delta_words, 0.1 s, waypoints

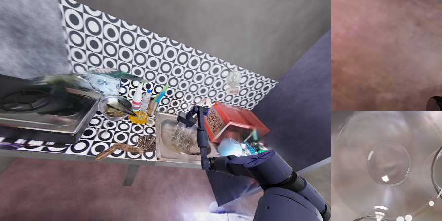R 382 644 746, 11 91 39, 95 1 -31, 82. L -456 929 -169, -26 91 33, 79 0 62, 82. Base. Head -41 43. Camera 686, 20 58 79, 95 -32 0

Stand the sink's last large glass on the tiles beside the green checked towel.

R right 1 down 16 away 9 tipaway 0 open 1 L right 0 B500500500
